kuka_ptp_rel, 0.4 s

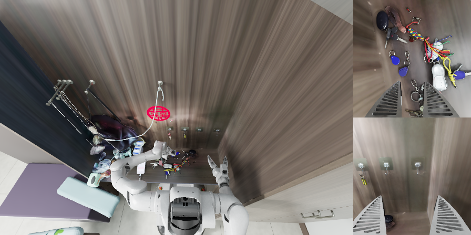R joints -143 5 8 -167 6 -24 6, 360 -258 340, 94 0 -34, -1 -100 -3, 119. L joints 24 53 73 -121 21 51 -67, 464 129 106, 19 -12 -97, -95 22 -21, 51. Camera -121 28 1446, 62 2 -79, 3 -100 -1

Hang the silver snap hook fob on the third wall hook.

L: PTP_REL {A1 -10.54, A2 -12.28, A3 12.86, A4 16.29, A5 3.44, A6 -10.77, A7 -5.04}
L: GRIP(41.7)
